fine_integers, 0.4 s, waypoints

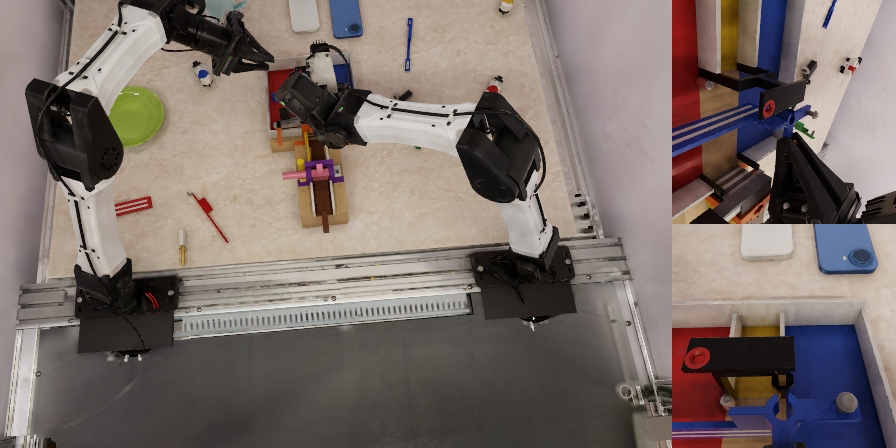R 380 -21 101, 79 2 -61, 3 -100 0, 10. L 414 85 160, -6 -80 -60, 29 -59 76, 18. Camera -143 -11 912, 28 -2 -96, -8 -100 0
38013,-2107,10075,-28075,-455,-13810,963,41416,8524,16008,22023,2886,-2257,1781

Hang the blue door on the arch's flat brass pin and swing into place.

38511,-1889,9726,-28047,-454,-13794,0,41416,8523,16009,22023,2874,-2251,1814
